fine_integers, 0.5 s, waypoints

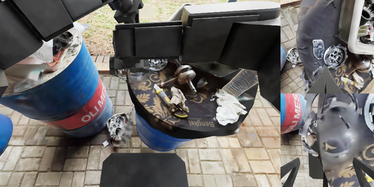R 549 67 41, 14 1 -99, 7 -100 0, 99. L 713 34 138, 7 -48 -88, -38 -83 42, 0. Base. Camera 219 25 448, 50 0 -87, 0 -100 0
54895,6736,4129,-31254,-1045,-2143,9850,71348,3382,13839,26125,-4960,2302,0,0,0,0

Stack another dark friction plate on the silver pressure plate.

54936,7254,2289,-31258,-1129,-2078,10000,71340,3364,13831,26123,-4957,2298,0,0,0,4
